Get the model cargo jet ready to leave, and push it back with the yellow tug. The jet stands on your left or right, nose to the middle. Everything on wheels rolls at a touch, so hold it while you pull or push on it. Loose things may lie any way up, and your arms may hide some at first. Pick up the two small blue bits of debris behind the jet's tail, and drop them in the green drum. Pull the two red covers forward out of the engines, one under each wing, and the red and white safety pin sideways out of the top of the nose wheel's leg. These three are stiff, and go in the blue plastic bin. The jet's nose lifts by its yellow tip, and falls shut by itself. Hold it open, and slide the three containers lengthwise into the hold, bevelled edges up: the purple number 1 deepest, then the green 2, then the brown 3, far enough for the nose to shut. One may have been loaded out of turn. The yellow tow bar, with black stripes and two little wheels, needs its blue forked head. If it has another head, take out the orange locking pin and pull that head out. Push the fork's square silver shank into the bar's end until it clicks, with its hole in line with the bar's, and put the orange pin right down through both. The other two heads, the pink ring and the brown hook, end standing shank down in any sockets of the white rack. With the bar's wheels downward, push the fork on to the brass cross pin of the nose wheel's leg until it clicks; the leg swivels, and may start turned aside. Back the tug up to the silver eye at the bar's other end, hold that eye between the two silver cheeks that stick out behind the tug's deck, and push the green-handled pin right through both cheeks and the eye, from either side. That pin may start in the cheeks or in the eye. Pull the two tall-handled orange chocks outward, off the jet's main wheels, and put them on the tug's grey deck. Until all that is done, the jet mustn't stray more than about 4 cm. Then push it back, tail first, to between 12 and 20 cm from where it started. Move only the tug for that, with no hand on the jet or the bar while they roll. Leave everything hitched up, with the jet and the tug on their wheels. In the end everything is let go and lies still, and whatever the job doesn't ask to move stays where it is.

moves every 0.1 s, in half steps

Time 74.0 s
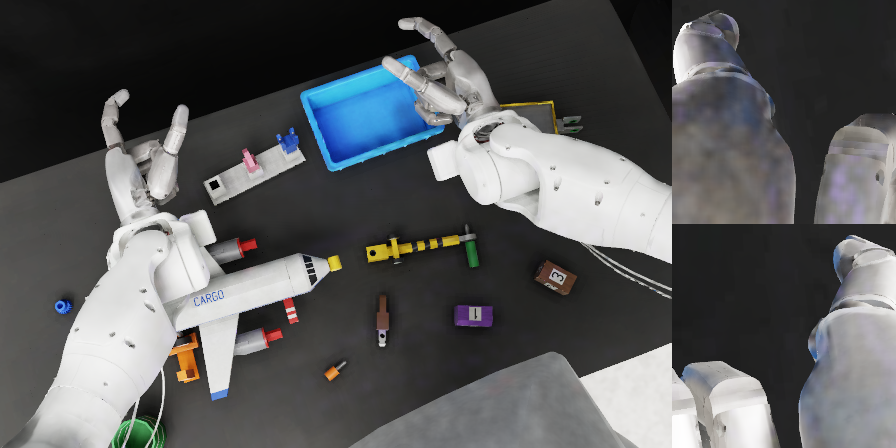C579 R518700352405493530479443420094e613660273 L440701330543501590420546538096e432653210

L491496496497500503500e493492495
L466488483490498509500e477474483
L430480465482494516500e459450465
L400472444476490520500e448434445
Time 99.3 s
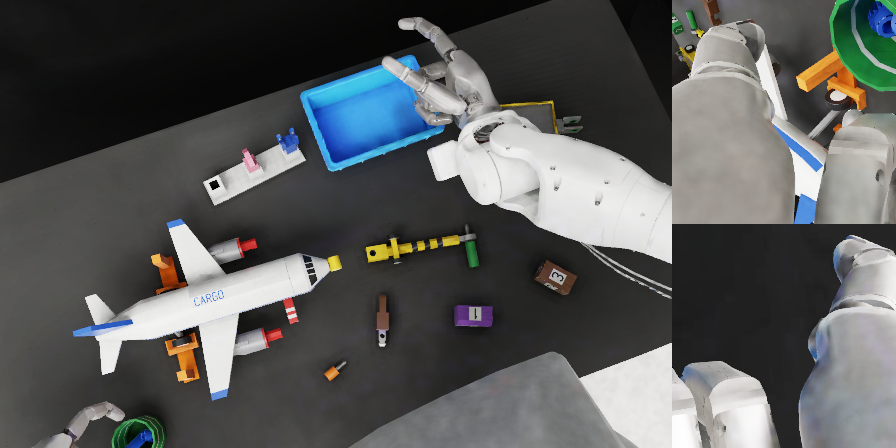C579 R518700352405493530479443420094e613660273 L429723219572569508447546571070e457669132

hold
hold
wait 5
R500500500500500500460
R500500500500500500460
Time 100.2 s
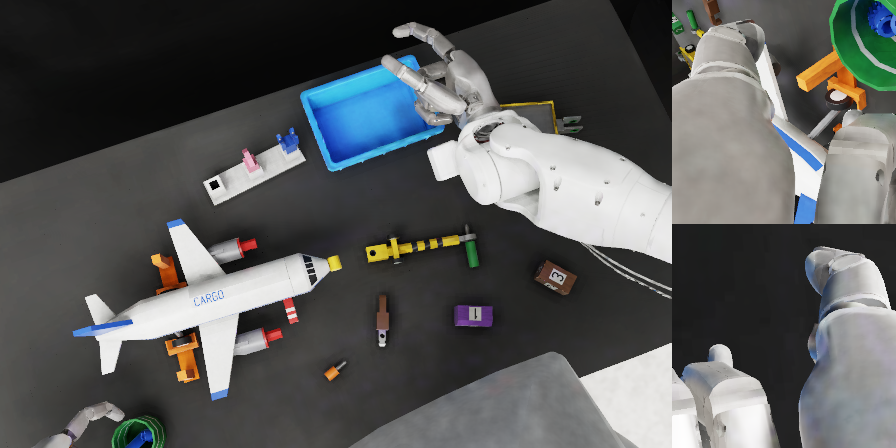C579 R518700352405493530479443420060e613660273 L429723219572569508447546571070e457669132

R500500500500500500464
R500500500500500500478
R500500500500500500494
hold
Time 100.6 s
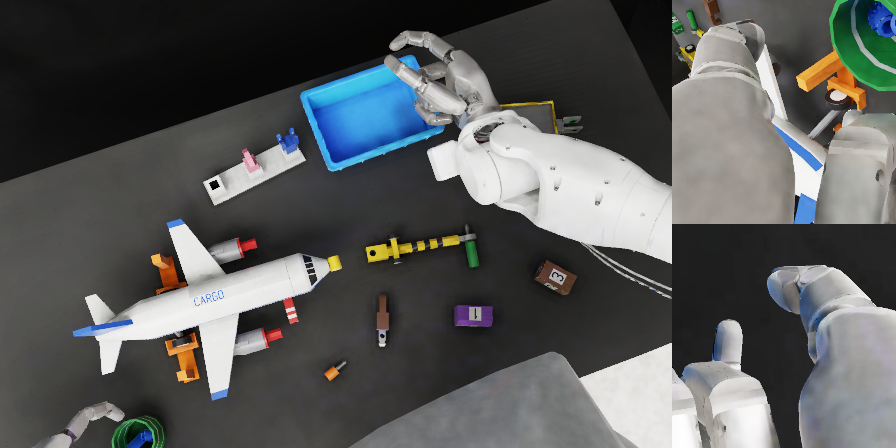C579 R518700352405493530479443420029e613660273 L429723219572569508447546571070e457670133

hold
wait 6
L515486526508508506500e506510507
L545450578530524522500e518532523
L564420610545532532500e528546536
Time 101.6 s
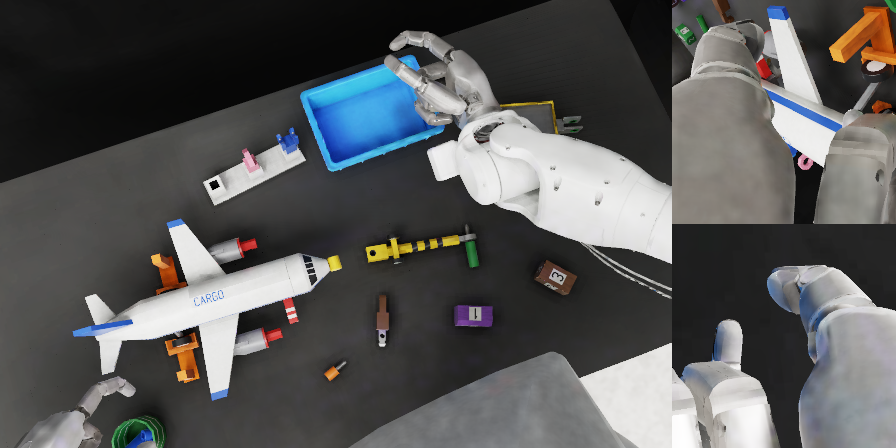C579 R518700352405493530479443420029e613660273 L435716231564576510453529583070e459673135

L551430585535524526500e523538532
L522468535515510511500e509516515
L504494506
L500500500
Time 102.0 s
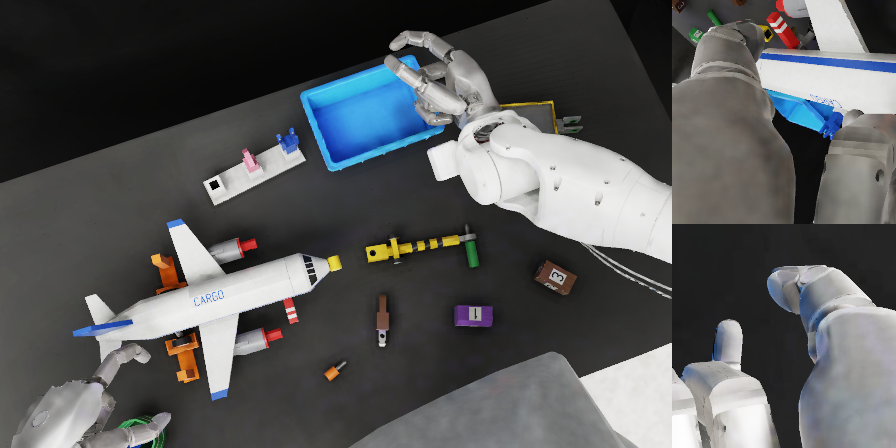C579 R518700352405493530479443420029e613660273 L440710238559580514457515589070e461677139

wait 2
L503500508e497502503
L511502524500504504500e486502512
L521504546500508511500e473502521
L529504565500510515500e462500532
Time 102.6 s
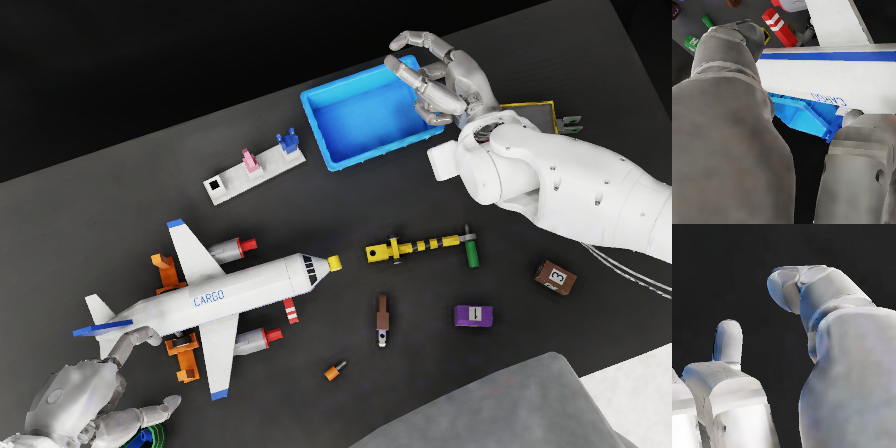C579 R518700352405493530479443420029e613660273 L444711245555583512460514591070e457677142

L536504574501512518500e453496539
L540504574502512520500e447492542
L540506569500512524500e444486543
L535510561499510528500e443480545
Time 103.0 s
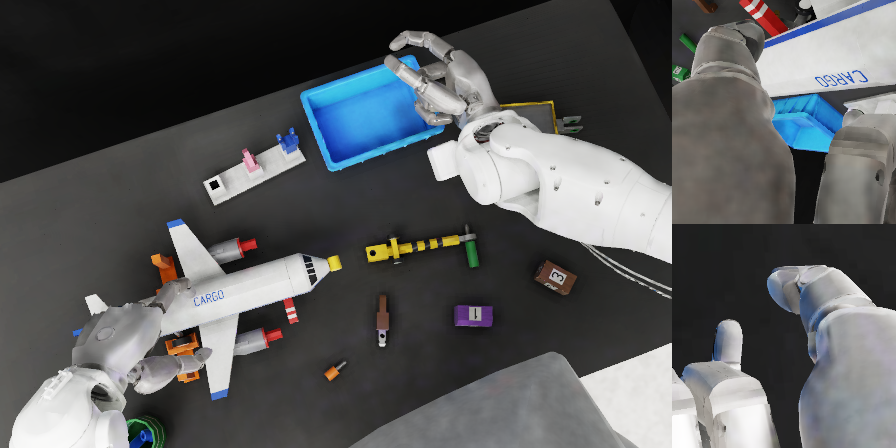C579 R518700352405493530479443420029e613660273 L453713261541591507467508594070e446675151

L529512549499508528500e444474543
L519514537499506528500e448470539
L509516525499504528500e455468533
L500516515498502525500e462470527
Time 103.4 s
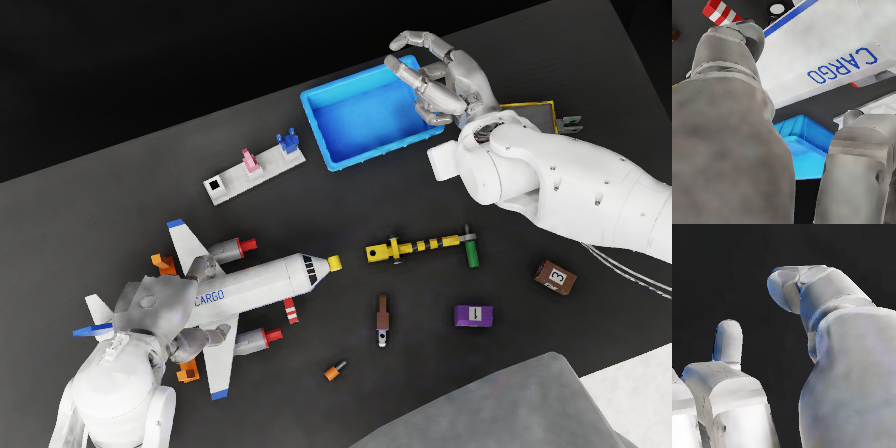C579 R518700352405493530479443420029e613660273 L457717268522597504470503595070e436669159

L494514508498500521500e469472521
L492510503497498516500e478478515
L493504501500498511500e489488506
Le496496500
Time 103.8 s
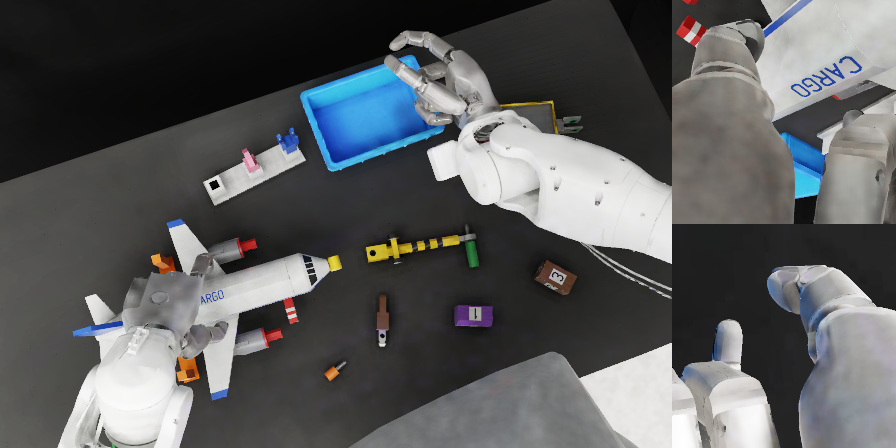C579 R518700352405493530479443420029e613660274 L456719268512599503469500595070e432665162

hold
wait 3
R490506487494496499500e501496503
R465522446474484500500e506484507
R442542392451468498500e512468514
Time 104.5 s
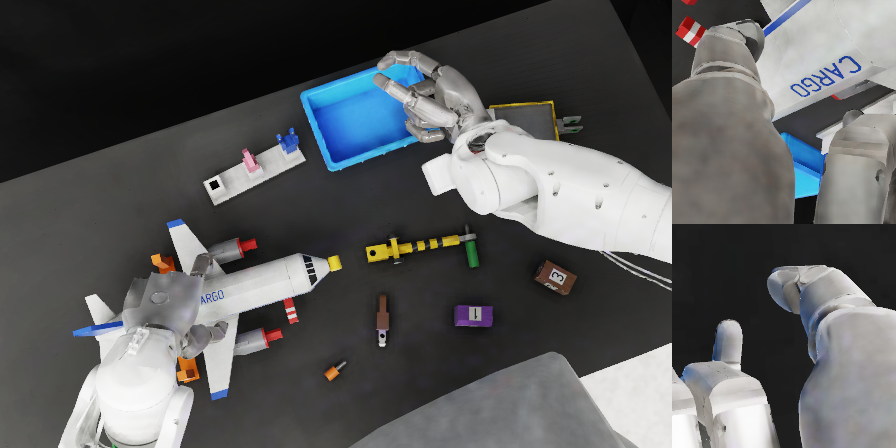C579 R512704342402497521486432428029e614657275 L456719268512599504469500595070e431665162

R442558342433460493500e514456517
R462564301422456488500e518450514
R491558278418456482500e521450511
R517542288425462481500e520456509
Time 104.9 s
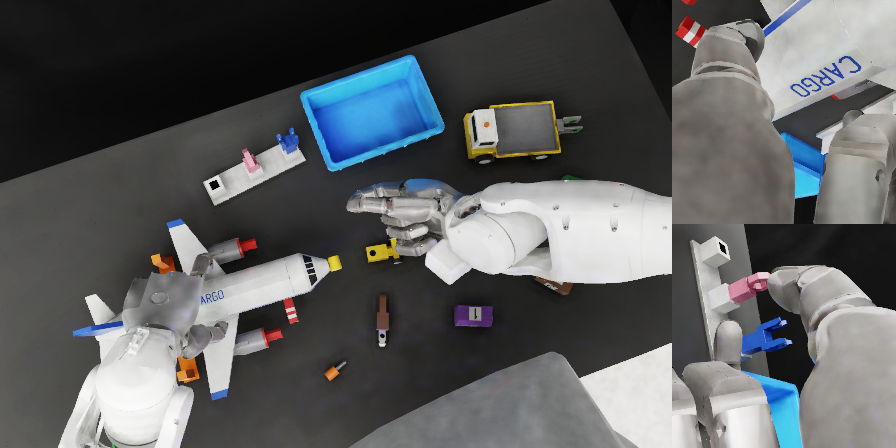C579 R506718297402510485493403477029e617648277 L456719268512599504469500595070e431665162

R529522327439470485500e515464504
R523506397463482490500e510478502
R511500465488494497500e504492500
R502500494
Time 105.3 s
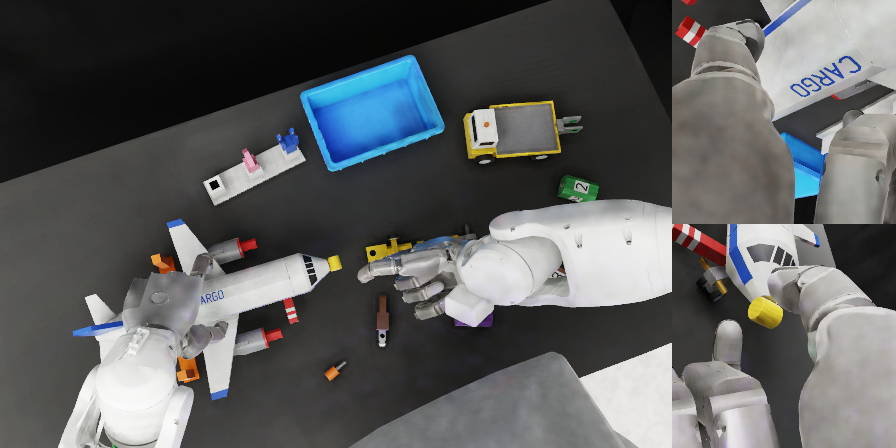C579 R510720278405511472489401499029e619644278 L456719268512599504469500595070e431665162

hold
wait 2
R483518493501498498500e481514505
R444558469503496497500e439550511
R413582443503494497500e408576506
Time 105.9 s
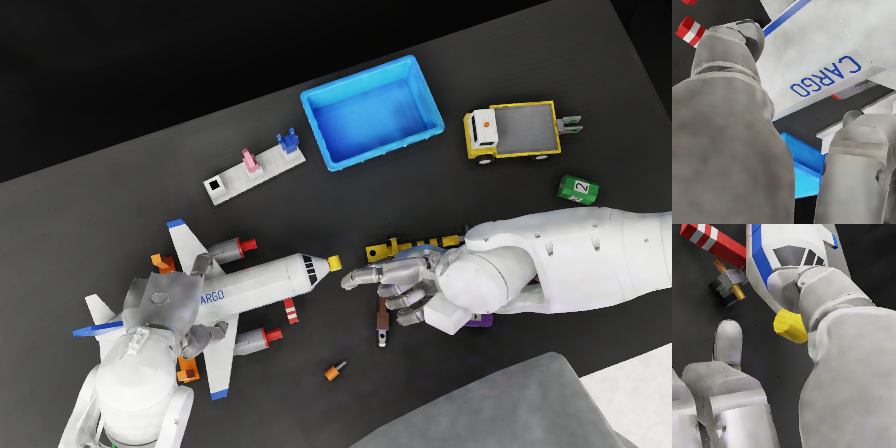C579 R502728275405513471487401497029e612649279 L456719268512599504469500595070e431665162

R428564441501494498500e425564496
R469524471e469528495
R495504496
hold
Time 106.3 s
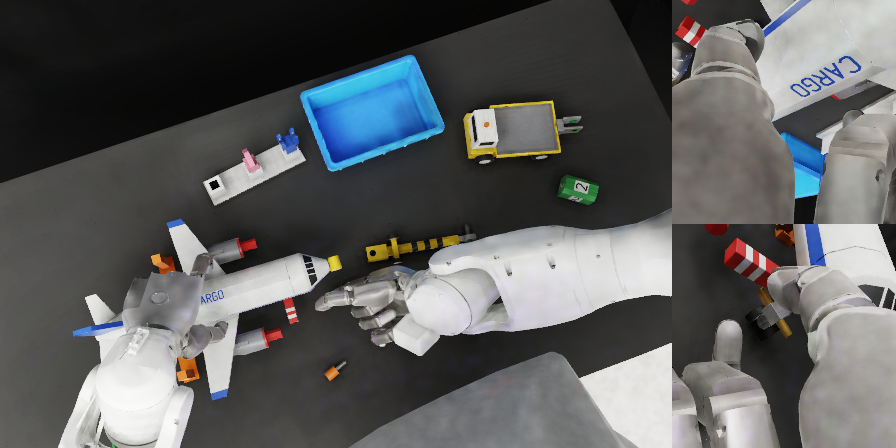C579 R495733269406513469487401496029e604657279 L456719268512599504469500595070e432665162

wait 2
R491502496 L500510500
R483502495 L500518500
R481502494 L502518501
R483504495 L502516501499500497500
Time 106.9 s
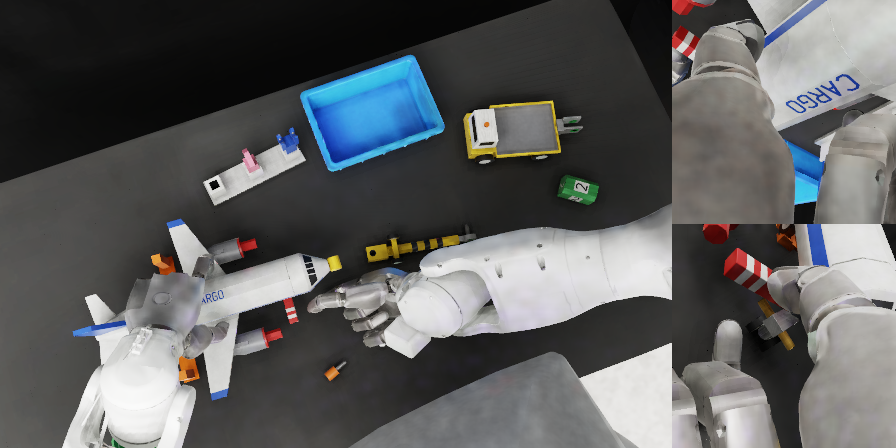C579 R492734268406514469487401496029e601658279 L456722269512599504469500595070e432665162

R491502496 L502508501e491490505
R491500496502500501495 L502506501501500498496e489488504
R488502497502500501495 L496506500
R488502497 L499510497
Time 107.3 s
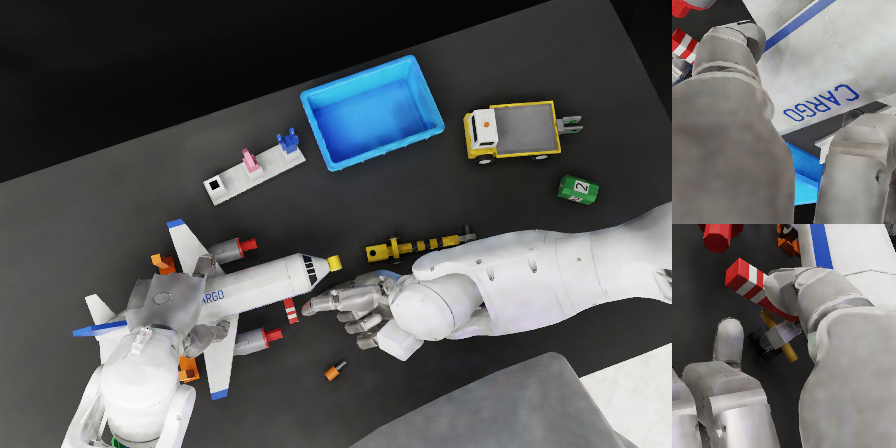C579 R490734267406514469487401495026e599659279 L456723269513599504468500595069e431664163

R488500497 L501510498
R488500497 L502508501
R490502498 L502506501
R493502497 L502506501e493492506
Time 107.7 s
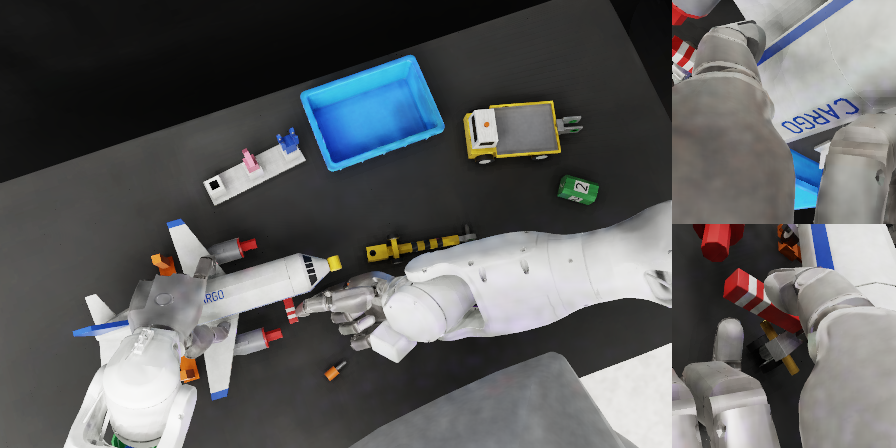C579 R488735267406514469487401495026e597659278 L456725269513599504469501595069e431665163

R494500498 L500506500e491490507
R494500499 L496500500
R492502499
R493502497
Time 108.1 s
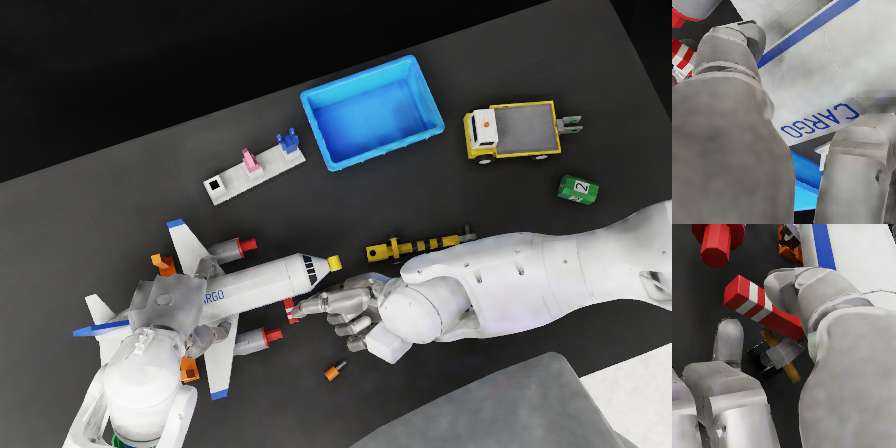C579 R486735266406514469487401495026e596660278 L456725269513599504469500595069e430664164

R493500497
R494500499
R494500499
R493500497
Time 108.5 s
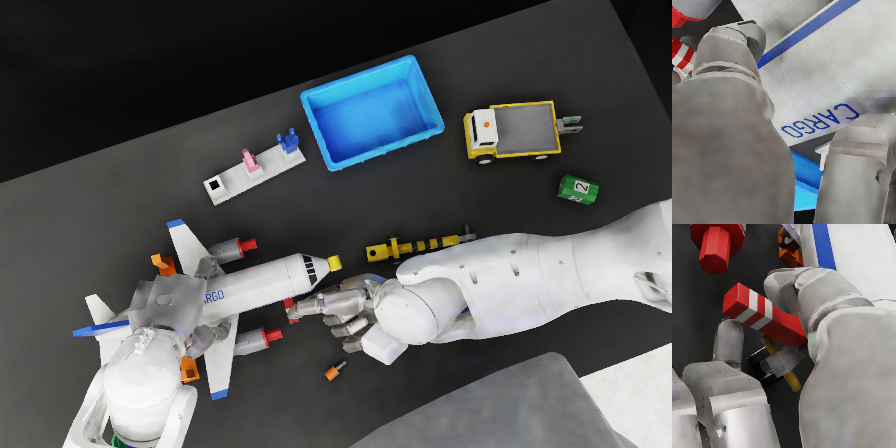C579 R485735266406514469487401495026e595660278 L456725269513599504469500595069e430663164

R493502497
R494502499
R496500500 Le493492506
R498500499500500500475 L500502500500500500460e493492506
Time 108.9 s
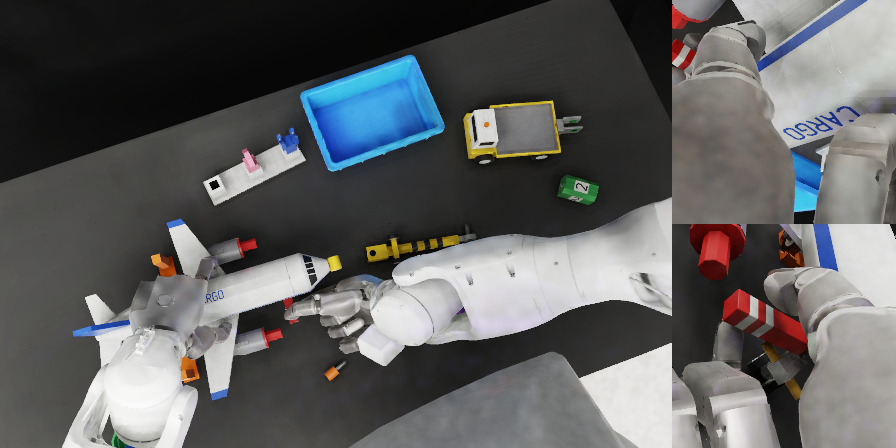C579 R484735266406514469487401495019e594661278 L456726268513599504469501595061e429663164

R500500500500500500475 L499500502500500500460
R500500500500500500491 L500500500500500500460
R500500500500500500491 L500500500500500500460
R500500500500500500491 L500500500500500500460
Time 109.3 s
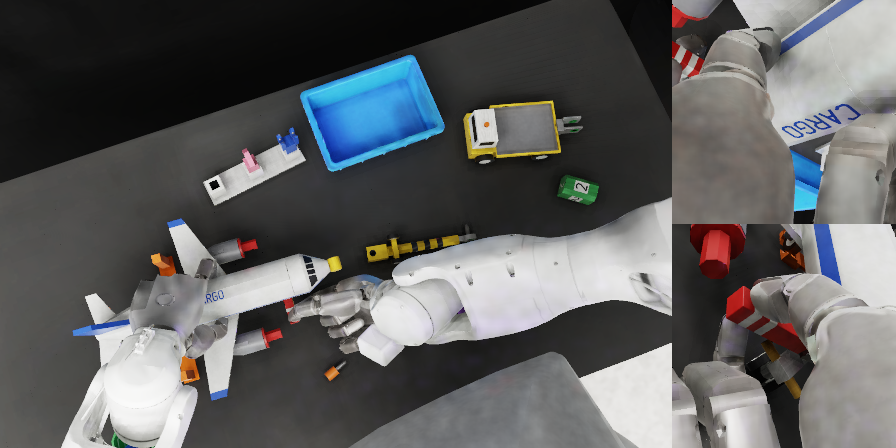C579 R484735266406514469487401495012e594661278 L456726269513599504469501595053e429662164

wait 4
R501500494
R503500488
R504500486
R504498491
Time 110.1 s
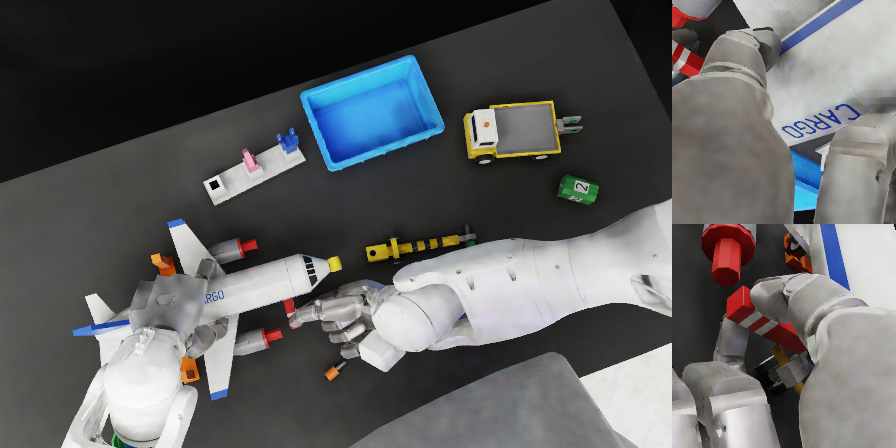C579 R485735264406514469487401495012e594661278 L456726269513599504469501595053e429662164

R504498491
R501500492
R501500494
R503500493
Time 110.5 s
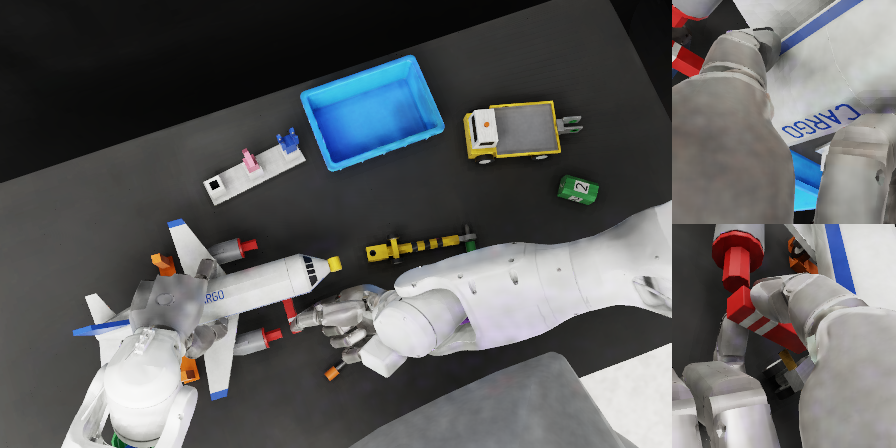C579 R485735262406514469487401495012e595661278 L456726269513599504469501595053e429662164

R503500493
R502500494
R502500494
R503500493
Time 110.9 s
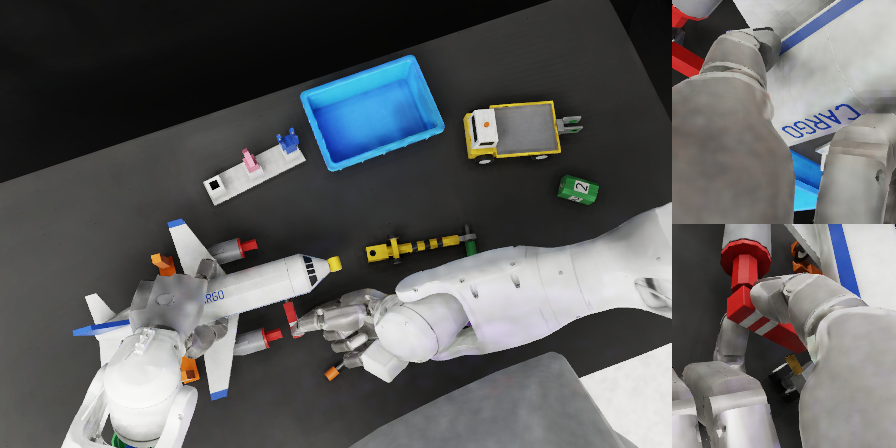C579 R485735260406514469487401495012e595662277 L456726269513599504469501595053e429662164

R503502493
R502502494
R502500494
R504500495
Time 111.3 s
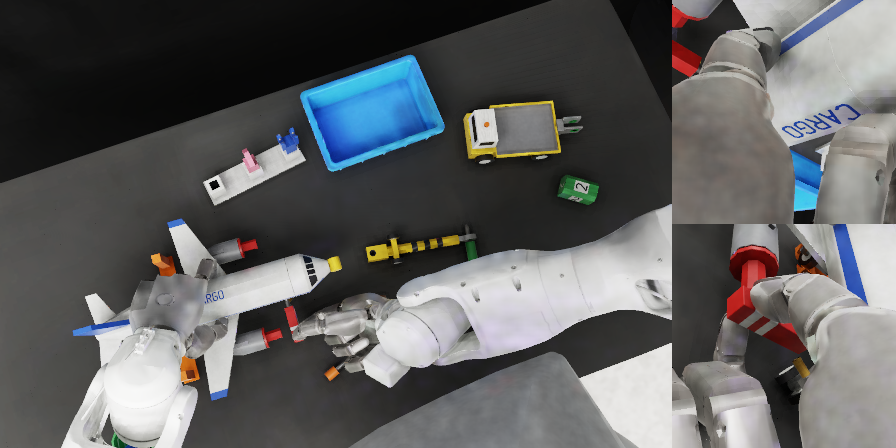C579 R486735259406514469487401495012e596662277 L456726269513599504469501595053e429662164

R504500495
R501500498
hold
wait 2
R503492493
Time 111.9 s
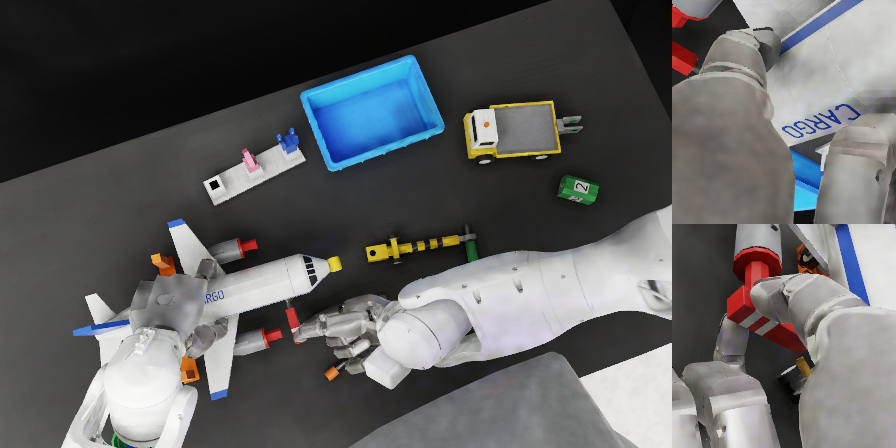C579 R486735258406514469487401495011e596662277 L456726269513599504469501595053e429662164

R507484483
R509482484
R506480485
R504486491
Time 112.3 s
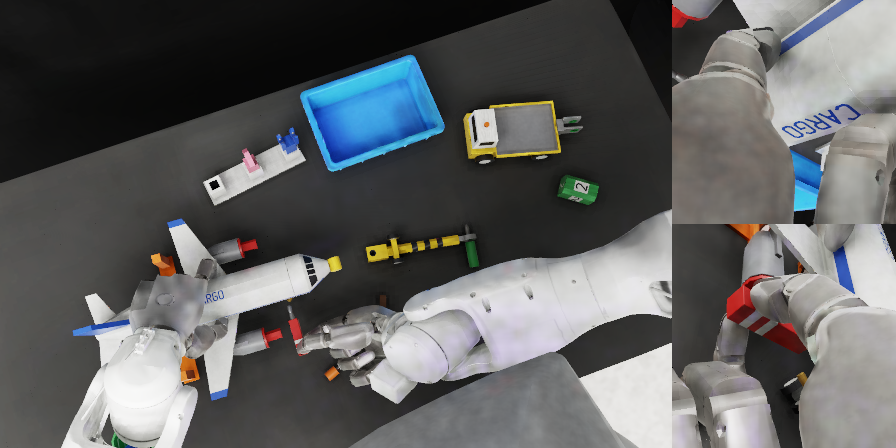C579 R488731254406514468487401495011e599661277 L456726269513599504469501595053e429662164

R507486490
R506482485
R506480485
R504488491
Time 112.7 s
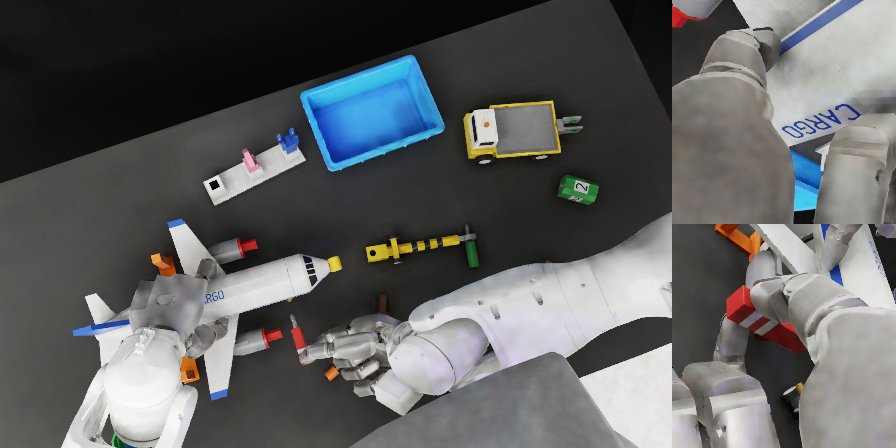C579 R489728251406514468487401495011e600660277 L456726269513599504469501595053e429662164

R503496499
hold
hold
hold
R496486509496502498492e500492504
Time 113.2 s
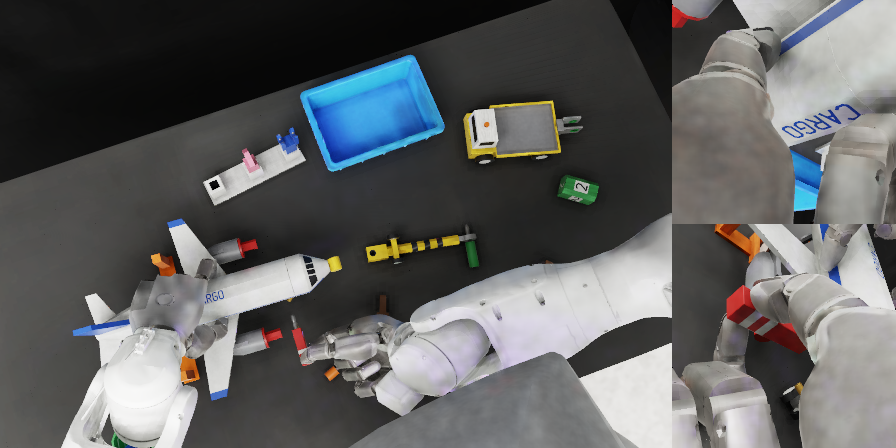C579 R489727251406514469487401496011e601659278 L456726269513599504469501595053e429662164

R488446523489504495492e502470516
R484402532484506491492e503444528
R486374527481506489492e504428530
R492366508478500491492e506424527
